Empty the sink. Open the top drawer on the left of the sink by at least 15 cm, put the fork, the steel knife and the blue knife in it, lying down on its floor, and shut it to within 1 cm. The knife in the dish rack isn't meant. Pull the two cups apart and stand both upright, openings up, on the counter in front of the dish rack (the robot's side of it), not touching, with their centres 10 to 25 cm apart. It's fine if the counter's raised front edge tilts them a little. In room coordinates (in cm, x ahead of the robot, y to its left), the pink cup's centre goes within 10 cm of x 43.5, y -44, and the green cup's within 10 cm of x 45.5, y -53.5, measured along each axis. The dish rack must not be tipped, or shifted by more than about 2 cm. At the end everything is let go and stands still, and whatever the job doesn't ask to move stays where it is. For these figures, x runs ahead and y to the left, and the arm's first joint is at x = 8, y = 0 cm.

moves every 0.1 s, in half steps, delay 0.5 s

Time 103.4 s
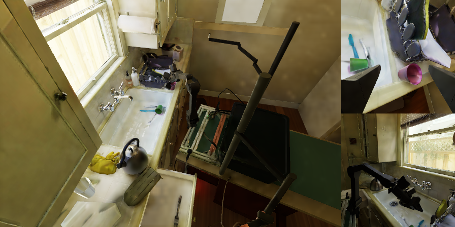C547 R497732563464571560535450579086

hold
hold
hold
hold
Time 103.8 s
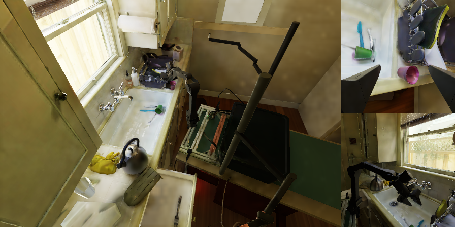C547 R494728559469577555515446583086

R497504500500496497500
R489518503497490489500
R476540508493480478500
R467560510490470467500
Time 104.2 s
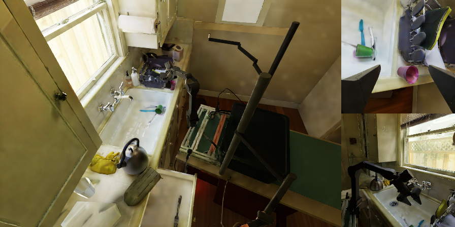C547 R494728559470578555514446583086

R459578509489460458500
R453594504486450453500
R450608498482442448500
R451616491479438449500
R457624482476434449500
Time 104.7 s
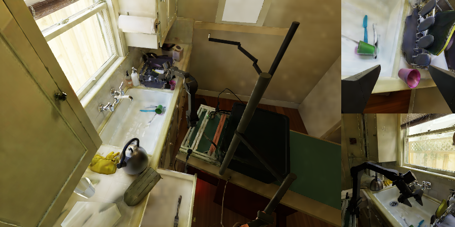C547 R489735560473584548496449586086

R462624474475432450500
R469622466475432453500
R477612463475436459500
R487600464477444466500
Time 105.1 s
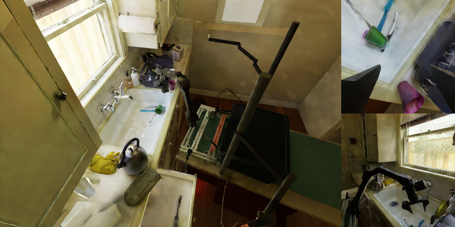C547 R479756559489595530448469580086

R493580466479454473500
R496560475483466480500
R498534485490480488500
R500514494497492494500
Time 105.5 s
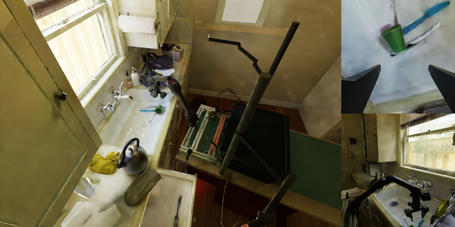C547 R471781552510599512412503548086

hold
hold
hold
hold
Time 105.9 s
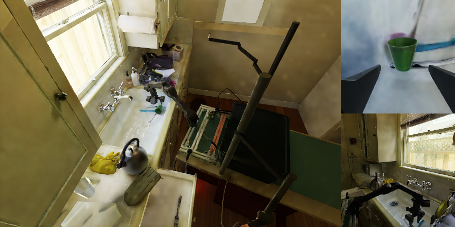C547 R470795546523597504405521523086

hold
hold
hold
hold
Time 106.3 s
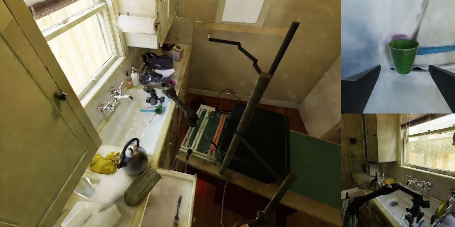C547 R470795546523597505405521522086

hold
hold
hold
R507536504500498497500
R522604509500498492500
R529624507498496490500
R520572502498498493500
R504514501
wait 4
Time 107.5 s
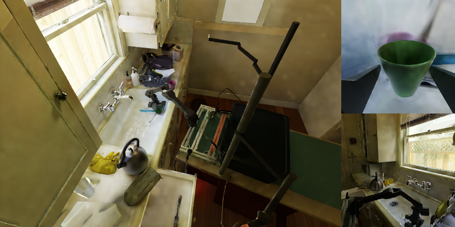C547 R475813547528596504406526521086

R496500499
R497498500
R499496501501498501460
R500500500500498500460
R500500500500500500474
R497500500500500500485
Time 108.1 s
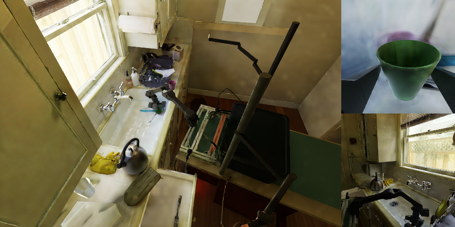C547 R474812547528596505406526521086

R500502497500500500485
R500500500500500500485
R501472499499502501490
R499442501502502504490
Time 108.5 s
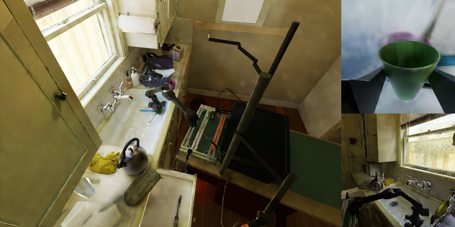C547 R474812547528596505406526520060

R499406501505508510490
R501388501506516517490
R514380502507522520490
R523382505507522520490
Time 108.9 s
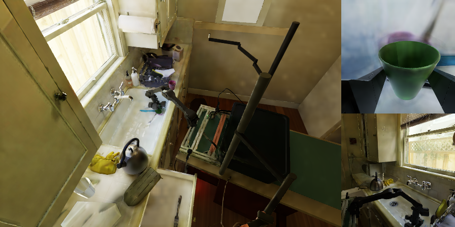C547 R474811547527596505406526520060

R544390508507526520490
R560398508505530518490
R574410511505534518490
R580418513505534518490
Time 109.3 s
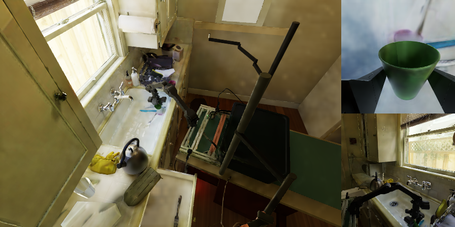C547 R475789548518598507406516530060

R586428513505536518490
R587432517505536518490
R587438517506536517490
R586440519505536515490
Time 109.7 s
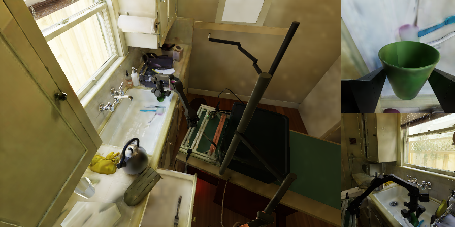C547 R486768551508599508413503549060

R587442520505538515490
R586440519506538517490
R587440520506536517490
R586440521506536517490
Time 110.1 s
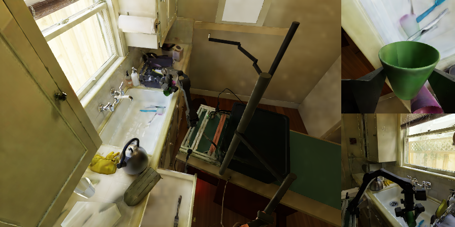C547 R504754555498599511428491569060

R585438523508536515490
R586436524508536515490
R570448518508528512490
R554458514506522511490
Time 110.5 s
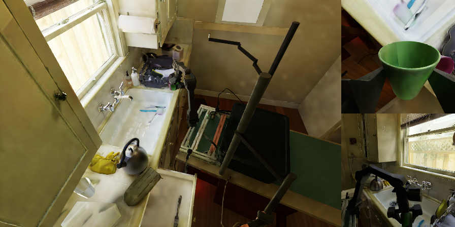C547 R522742559491598516450481585060

R524480506503512506490
R509492502
hold
hold
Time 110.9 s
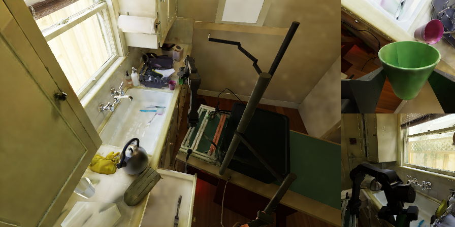C547 R539730564486596524474473593060

hold
hold
R499500504
R498504514503506503490
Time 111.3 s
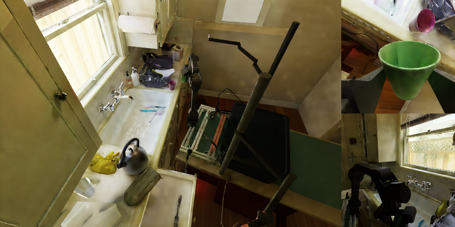C547 R542728565485595526479471593060

R496508531506512505490
R494514548509518508490
R494516563512522511490
R492520574516526515490
R490522583518530519490
R490526591518534522490
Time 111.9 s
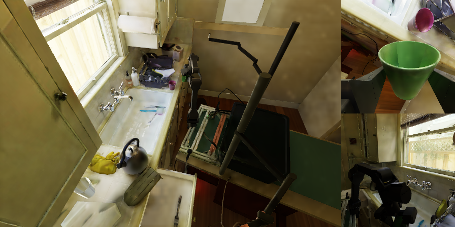C547 R542728568485595529484469594060

R489526595518534527490
R488524600521536530490
R486526598521536533490
R485526597520534537490
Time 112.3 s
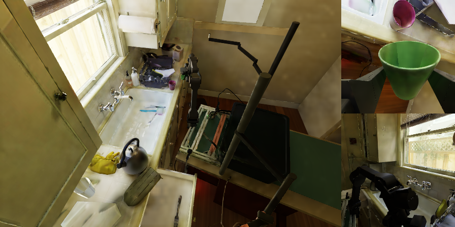C547 R541733582482590541504459591060

R483526593520532540490
R484524589520530543490
R484522583519530544490
R482518576519526544490
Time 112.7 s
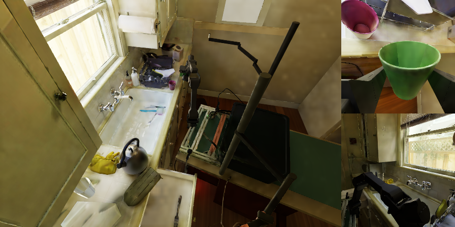C547 R540739601478579557535452580060

R482518567518522546490
R484518559518518546490
R483516549516514545490
R485514540515512543490
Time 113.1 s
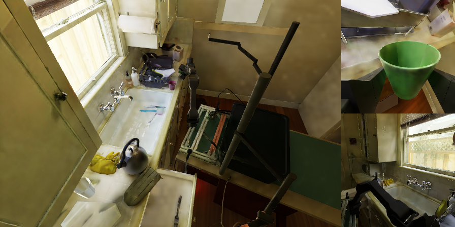C547 R537745618472563573565456563060

R486512533513510539490
R486514525510506536490
R488510519509504532490
R491508513507502528490
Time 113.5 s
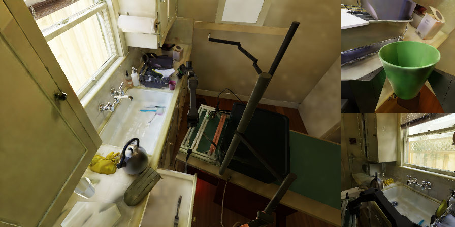C547 R534750630467544583584473547060

R492504509507500522490
R493502505505500515490
R497502503503500508490
hold
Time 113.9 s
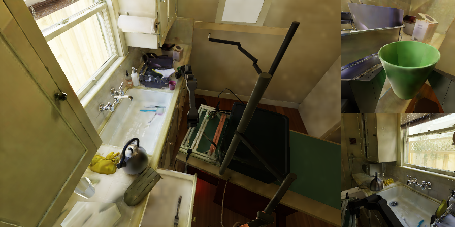C547 R531753635463529588591493541060

hold
hold
hold
hold
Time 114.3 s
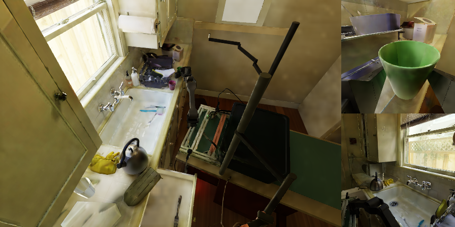C547 R531754637461521589592502540060

R487506502
R478512504500496500490
R473514506
R475514507500496500490
R485510505
R483508504500496500490
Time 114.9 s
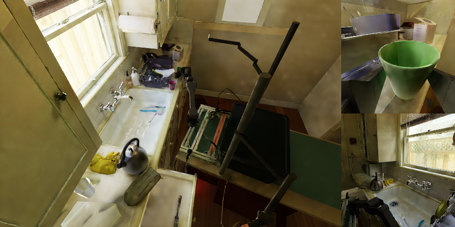C547 R529755637460521589591502541060

R480512504500496500490
R473514506500494500490
R473516506
R480510504
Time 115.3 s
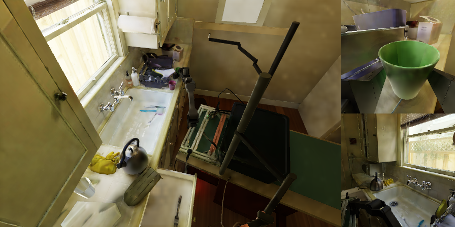C547 R525757638458521588590502543060

R493508502
R497508500
R500506500
hold
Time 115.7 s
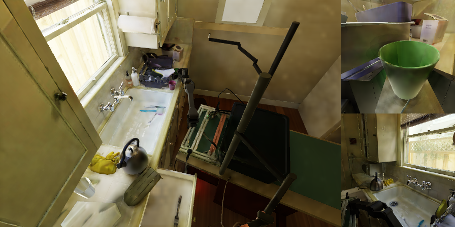C547 R521760639455521587589503546060

R500502500500498500517
R500500500500498500516
R500500500500500500513
R496500499
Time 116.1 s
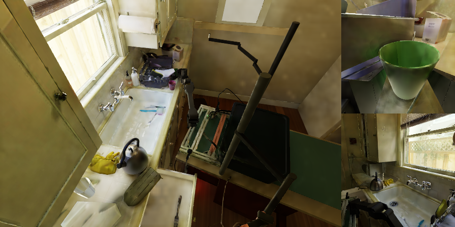C547 R520762639455521587589503546060

hold
hold
hold
R508484483509504505500
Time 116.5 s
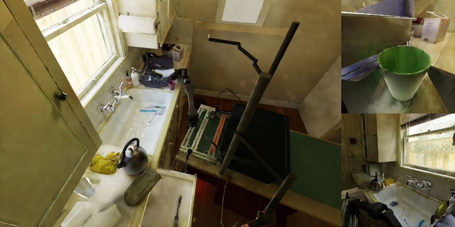C547 R521762639455521587589503546075

R514472464516506509500
R543452450519508509500
R567436444517510508500
R561426439501508501500
R538420437487504496500
R502422426478500491500
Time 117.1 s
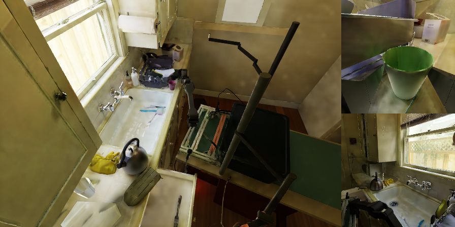C547 R521758634456514589590503544075

R482426419477496490500
R466430415477492490460
R462432414480492490460
R458436416484490488474
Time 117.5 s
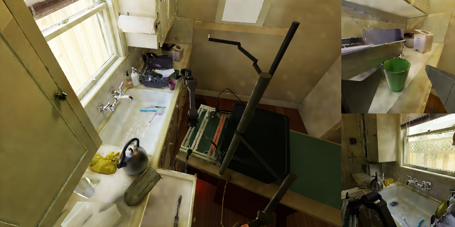C547 R530743622459515590591503541075

R451436417485488489500
R448438418490486491510
R447438419491486489500
R444438422494484489500
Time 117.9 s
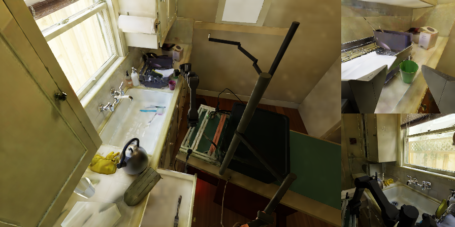C547 R524729608456529585589503545039

R441436422494482489500
R438436422495480490500
R438436425497480492500
R437438427497480492500
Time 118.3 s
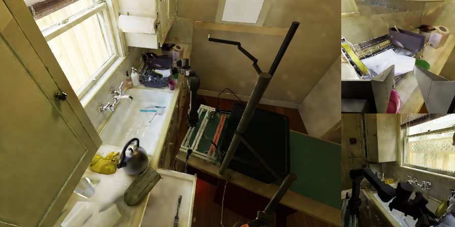C547 R513716591451539578585501553034

R436436428498480490500
R436436428500478492500
R436436428500476492500
R434436430498476490500
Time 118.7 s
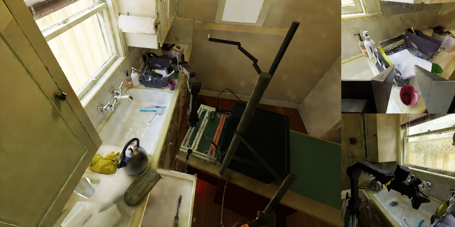C547 R500703576443545569576498565034

R434436432499476489500
R432438432498476487500
R432438432497476489500
R446450446498480490500
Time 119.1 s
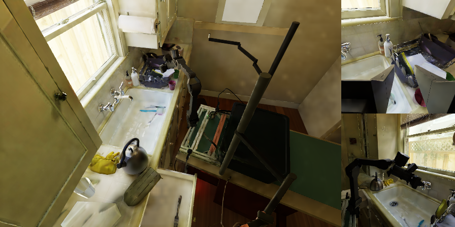C547 R486690562436550558564494576034

R458462460498484493500
R482482484498494496500
R496494496
hold
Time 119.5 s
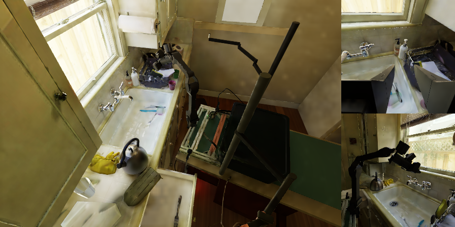C547 R471677548431556545549491587034

R504500504
R503498503
hold
hold
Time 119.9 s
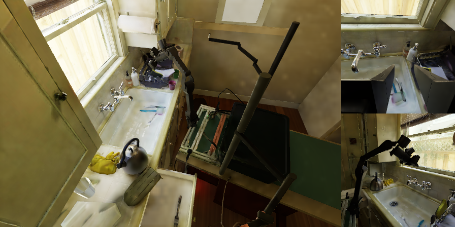C547 R465672542429559540542490590034

hold
hold
R495512506500498500500
R478542524498496493500
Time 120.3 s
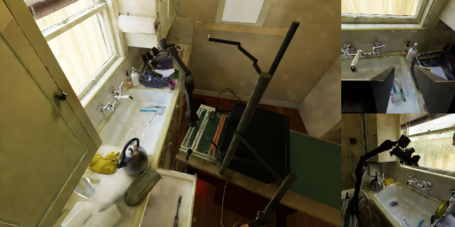C547 R466672542430559540543490590034

R457588545495494485500
R438636557492492479500
R428680561487488475500
R426716557486484471500
R431744546486482468500
R443764527484480467500
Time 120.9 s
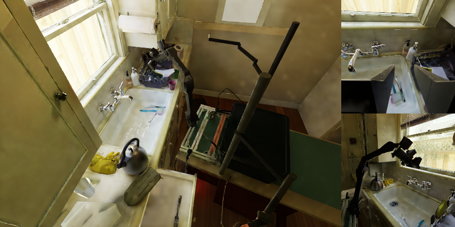C547 R462680547431562538540490591034

R459774503484480467500
R478770483486478468500
R497752468486478471500
R509722457487480475500
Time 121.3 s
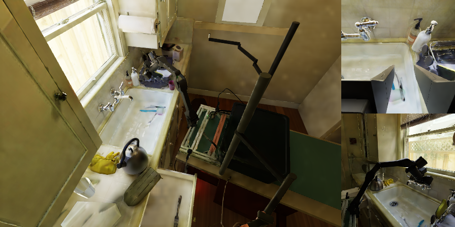C547 R447722558442578525529491595034

R518684454489484479500
R519636461492488485500
R514578475495492490500
R505530491
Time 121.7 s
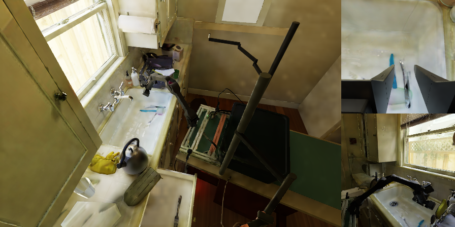C547 R443777555458591508513497599034

hold
hold
hold
hold
